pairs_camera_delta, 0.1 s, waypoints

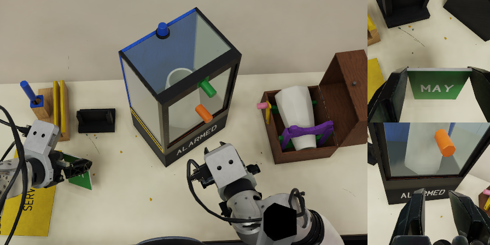R 58 47 774, -29 -59 75, 90 -44 -1, 24. L -213 72 843, 46 -13 88, 88 20 -43, 59. Camera 875, 1 -44 -90

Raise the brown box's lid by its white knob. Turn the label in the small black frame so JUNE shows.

R: position x=-54 y=+30 z=+5 rotation rx=-3.9 ry=-1.5 rz=-4.0 grip=+1 | L: position x=+0 y=+0 z=+0 rotation rx=-0.1 ry=-0.1 rz=+0.0 grip=-41
